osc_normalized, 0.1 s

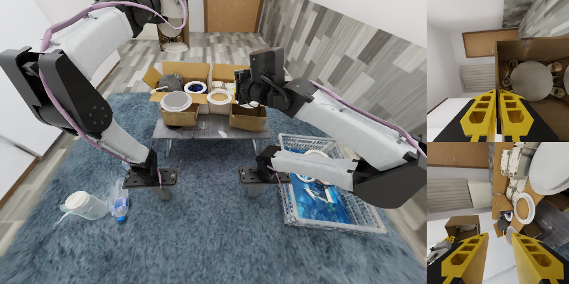R 234 -108 523, 90 26 -34, -33 -9 -94, 36. L 427 139 718, 97 -23 2, 2 4 -100, 3. Camera -248 -3 799, 61 -3 -79, -3 -100 2

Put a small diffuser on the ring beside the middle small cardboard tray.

[0.037, 0.082, 0.024, 0.014, -0.032, 0.034, 0.25, 0.000, 0.000, 0.000, 0.000, 0.000, 0.000, 1.00]
